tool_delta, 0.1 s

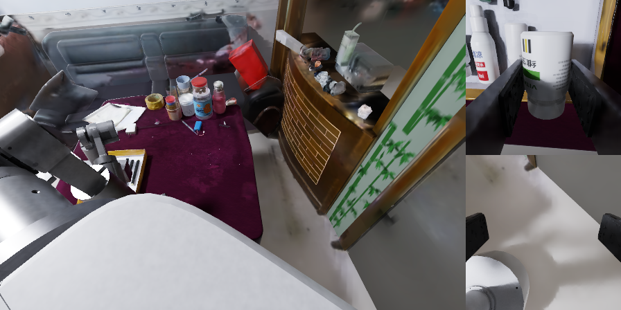R 511 818 26, 24 90 36, 81 1 -58, 94. L -485 783 491, -8 100 1, 99 8 8, 32. Base. Head 34 49. Camera 870, -1 75 66, 100 1 0

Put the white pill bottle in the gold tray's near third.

R500500500 L497500513500500500489 B500500500 E500500
